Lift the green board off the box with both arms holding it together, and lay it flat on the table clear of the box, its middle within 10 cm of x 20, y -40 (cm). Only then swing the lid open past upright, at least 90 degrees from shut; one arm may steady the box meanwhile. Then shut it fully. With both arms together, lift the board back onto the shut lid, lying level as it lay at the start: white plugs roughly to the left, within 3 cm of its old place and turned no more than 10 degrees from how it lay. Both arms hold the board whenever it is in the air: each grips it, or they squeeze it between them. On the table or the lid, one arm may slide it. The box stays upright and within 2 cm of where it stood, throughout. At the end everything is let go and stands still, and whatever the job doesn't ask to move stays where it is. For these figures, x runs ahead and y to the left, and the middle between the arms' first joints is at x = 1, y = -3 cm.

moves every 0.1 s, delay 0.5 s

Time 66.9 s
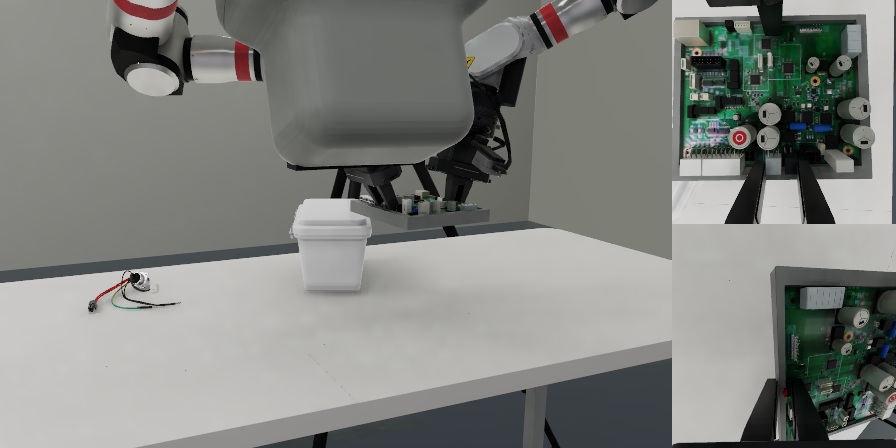C512 R550552543477597489413475459013e613458528 L520550526547586522544499410028e433487510

R493500509500503500490 L491501513500503500490
R492500510500503500490 L491501513501503500490
R492500509500503500490 L492501512501503500490
R492500509500503500490 L492500512500503501490
R492500509500503500490 L492500513500503501490
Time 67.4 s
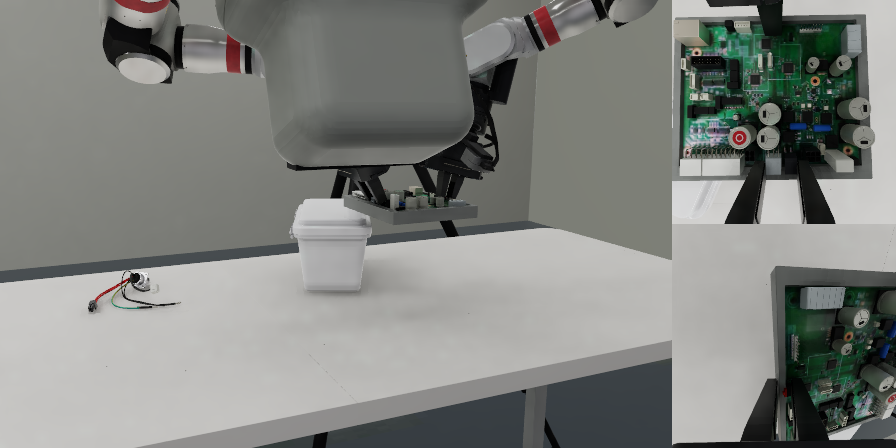C512 R547552547477597490411475463012e612461530 L516549532548586520539499408028e429482512

R492500510500503501490 L492500513500503500490
R492501509500503501490 L492501512
R492500509500503500490 L492501512500502500490
R492500509500503500490 L492500513500503500490
R492500510501503500490 L491500513500503500490
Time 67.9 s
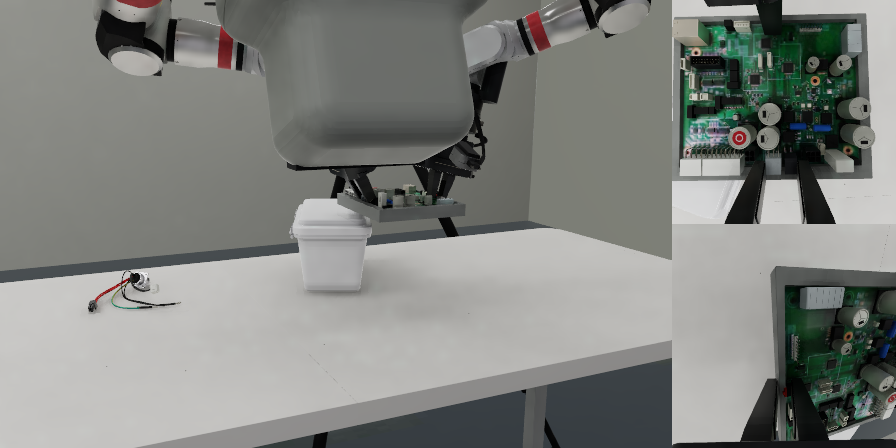C512 R544552552477597491409475468012e610465531 L512549538548586517534500406028e427479512

R492500509500503500490 L492500512500502500490
R492500509500503500490 L492500512500502500490
R492501509500503501490 L492500513501503500490
R492501509500503501490 L492500513501503500490
R493500509 L493500512
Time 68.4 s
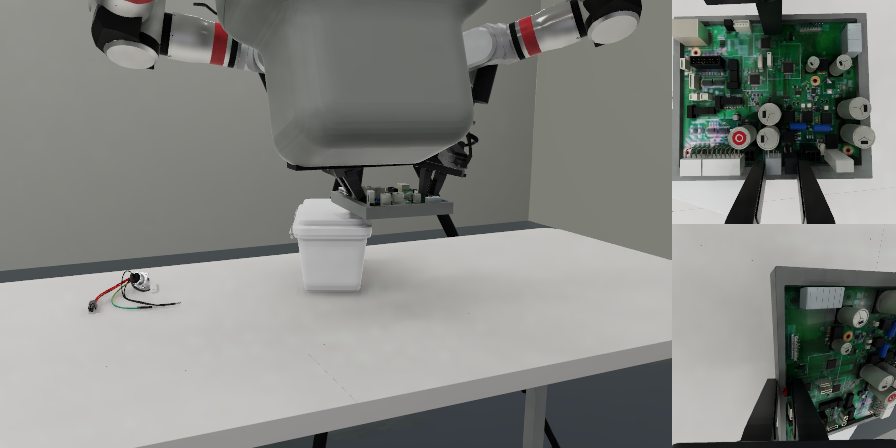C512 R541552556476597493407475472012e608468533 L508549544550586514529499404028e425477513

R492500509500503500490 L493500513500502500490
R492500509500503500490 L492500513500503500490
R492500509500503500490 L492500513500503500490
R492500509500503500490 L492500513500503500490
R492500509500503500490 L492500513
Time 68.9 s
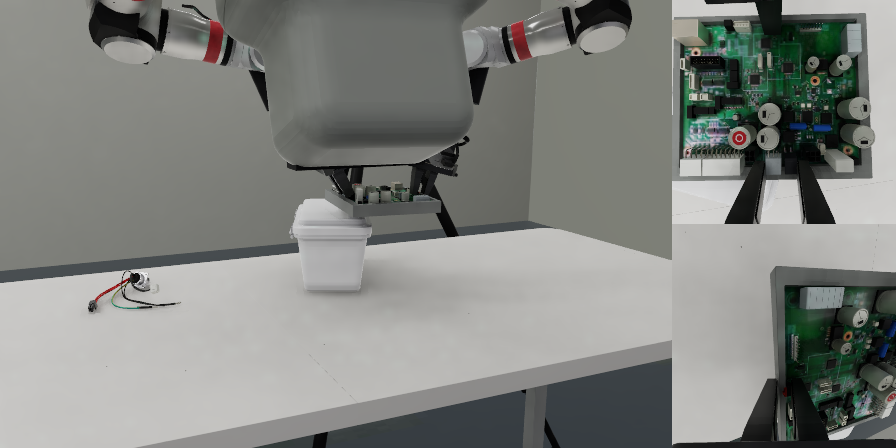C512 R537552561475597494406475476012e605471535 L504549550550586513525500403028e424475513

R492501509500503500490 L492501513500502500490
R492501509500503500490 L492501513500503500490
R492501508500503500490 L493500512500503500490
R492500508 L493500512500503501490
R492500508500503500490 L493500512
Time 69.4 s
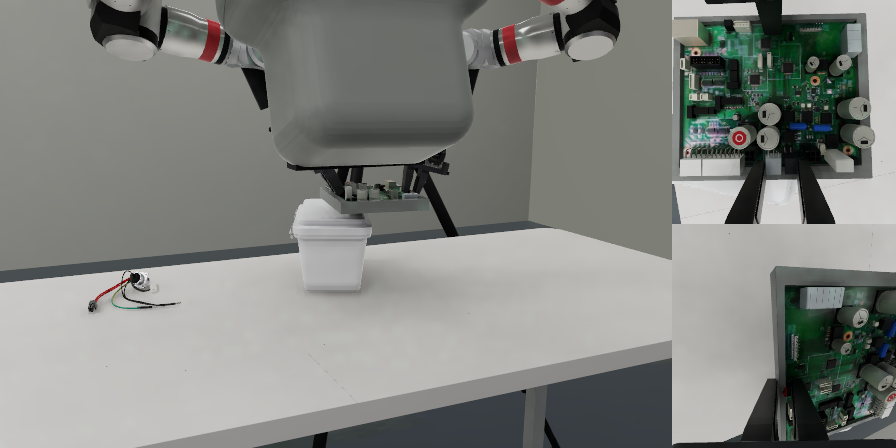C512 R534552565475597495405475481012e602474537 L500549556551585510520500402028e424474514

R492500509500503500490 L493500513501503500490
R492501508500503500490 L493501512
R492501508500503500490 L493501512500502500490
R492501508 L493501512499503500490
R492500509500503500490 L492500513500503500490
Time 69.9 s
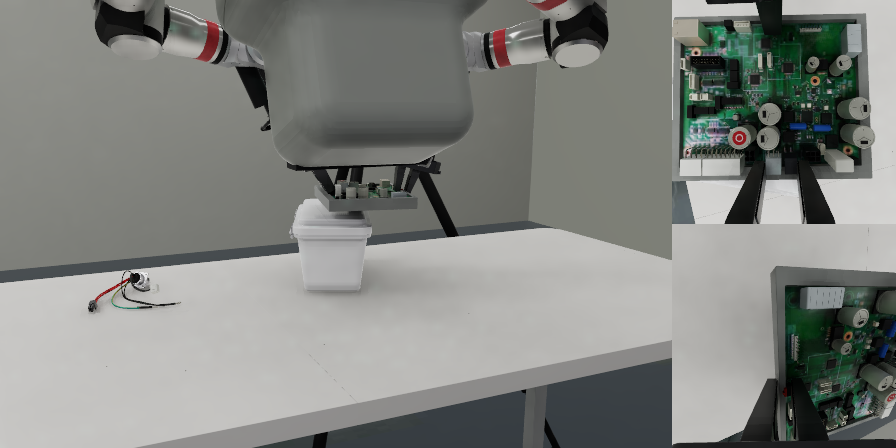C512 R530552570475597496404475486012e598477539 L496549562551586507515500401028e426474515

R492500508 L493500512
R492501508500503500490 L493500511500502501490
R492501508500503500490 L493500511500503501490
R493500507500503500490e494497507 L494500511
R494500506e495496507 L495500510500502500490
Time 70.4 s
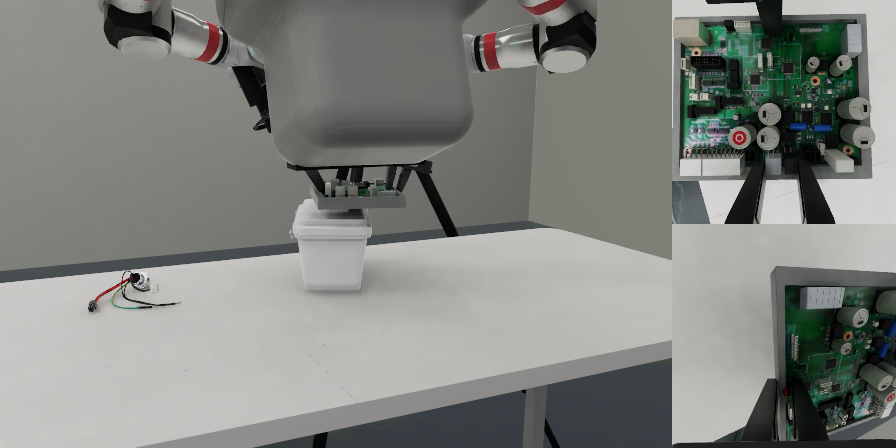C512 R527552574475597498404475491012e595479542 L492549569552585505510500400028e429474516

R495500506500502500490 L496500509
R494501505 L495501508500502500490
R494501504 L496501507
R495501504500502500490 L496501506500502500490
R496501503 L497501505
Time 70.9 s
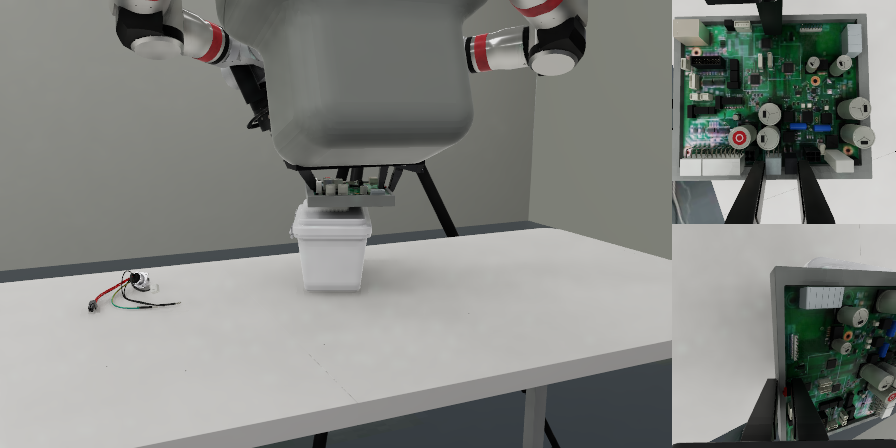C512 R524552578475597499403475495012e592480544 L489549574552586503506500400028e433474517

R497503502 L498502504
R497503502 L498503504
R497503502e497497504 L498503503
R497504501e497497504 L499503502500501501490
R498504500500501500490 L500504502
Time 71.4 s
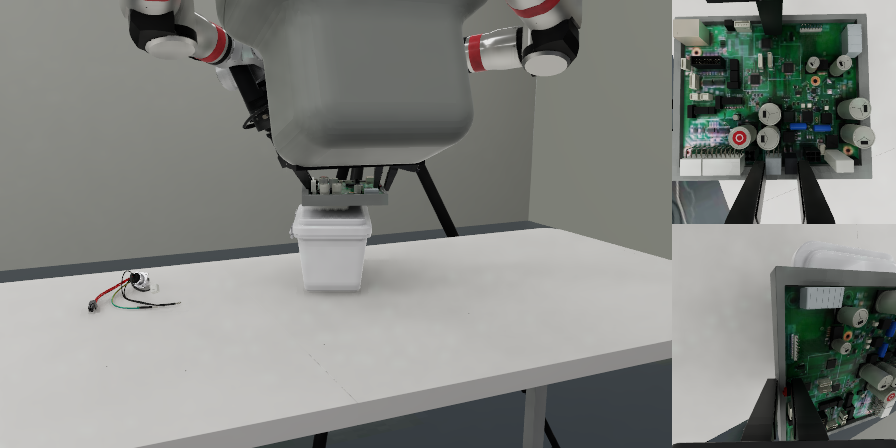C512 R522552580475597500403475498012e589480546 L486550577552585501503500400028e437474518

R499504500 L500504501
R498504500 L499503500
R498504499 L500504500
R499504499 L500504500
R499504499 L501504499
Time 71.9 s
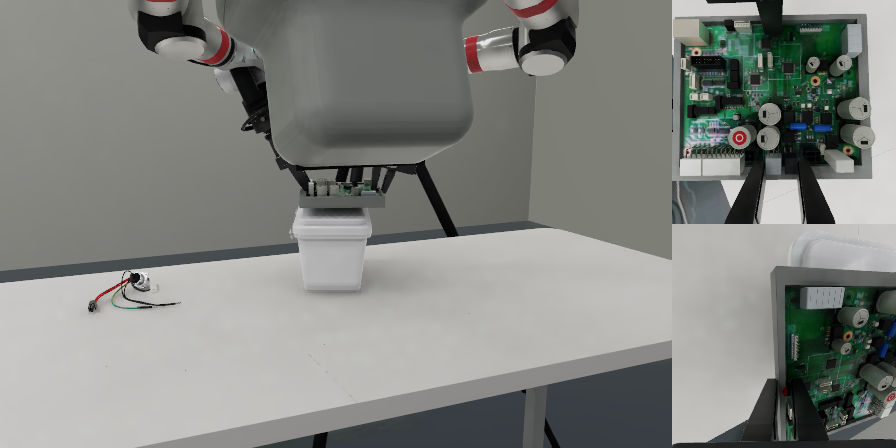C512 R521554581475597500403475499012e588480546 L486551579552586501502500400028e440474519

R499504499 L500504499
R499505499 L501505499
R500503499 L501504499
R500503499 L501504499
R499504499 L501504499
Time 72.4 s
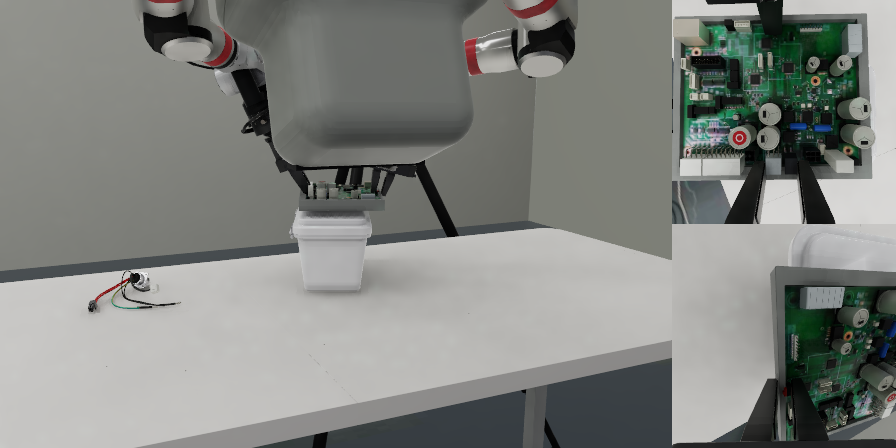C512 R521555582475597500403475499012e588481546 L485552579551586501502500400028e442474519

R499504499 L500504499
R499504499 L501505499
R500505499 L501505499
R500504499 L501504499
R499502499 L501502499
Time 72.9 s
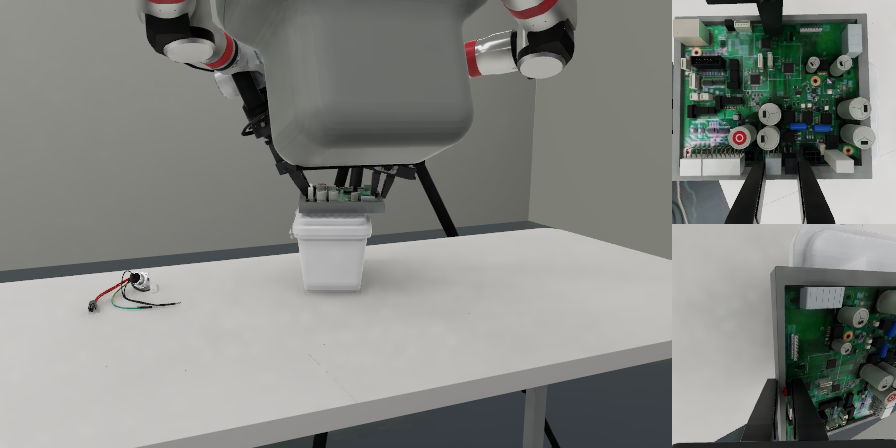C512 R521556582475597500403475499012e588481546 L485554579551586501502500400028e443475519

R499502498 L501502499
R499502498 L501502499
R499502499 L501502499
R499502499 L501502499
R499502498 L501502499
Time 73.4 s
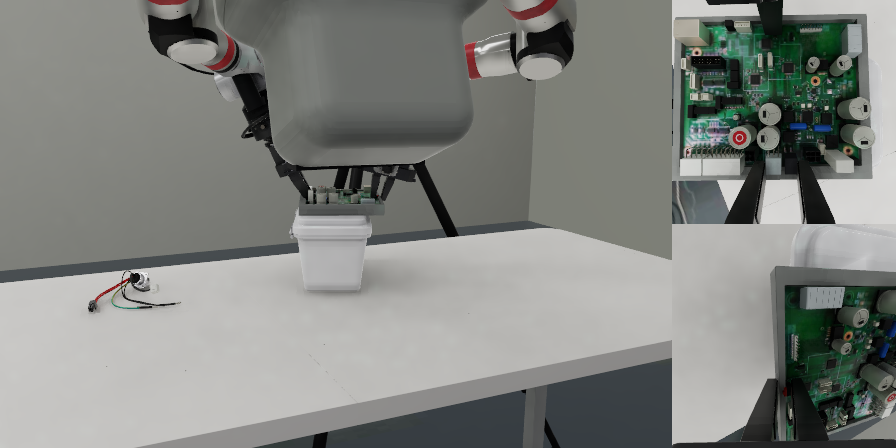C512 R521557582475597500403475499012e587482546 L485555579552586501502500400028e444475519

R499502498 L501502499
R499502499 L501502499
R499502499 L501502499
R499502498 L501502499
R499502498 L501502499
R499502499 L501502499
R499502499 L501502499
R499502498499500500516 L501502499500500500514
R499502498499500500516 L501502499500500500513
R499501498500500500513 L500502499500500500511
L500502499
L499502499
L499502499
L500502499
R502495500 L499496499
R503489500 L498490499
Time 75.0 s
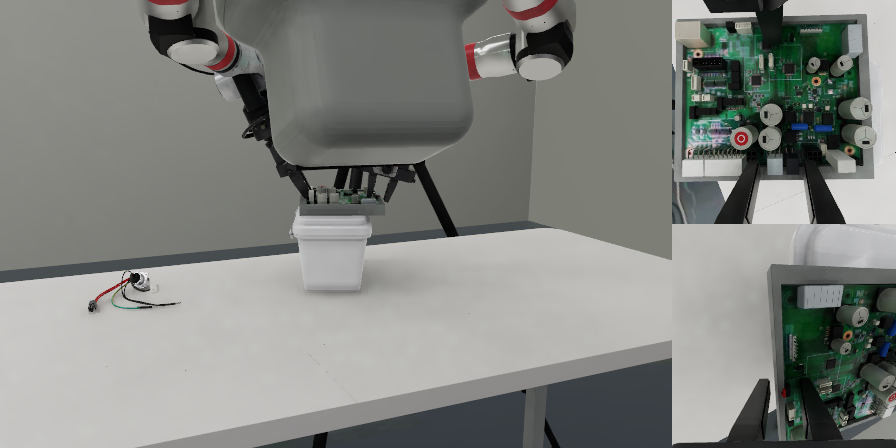C512 R520557582475597501403475499027e587482546 L486554579552586501502500400039e443475519

R503485501 L496487500
R503485501 L494486501
R503485501 L495485501
R503485501 L495485502
R503485501 L495485502
R503485502 L496484502
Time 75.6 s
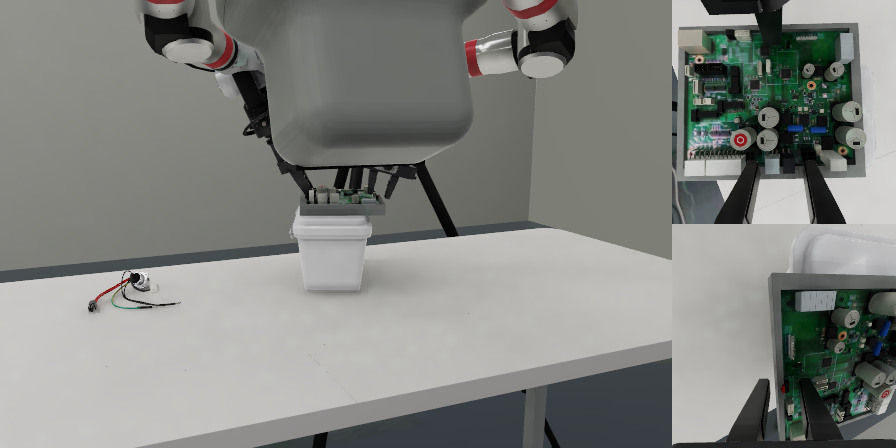C512 R521554581475597500403475499027e588480546 L486552579552585501502500400039e441474519

R503486502 L496485502
R502491501 L497490502
R500496501 L498496502
L498498502
L499498501
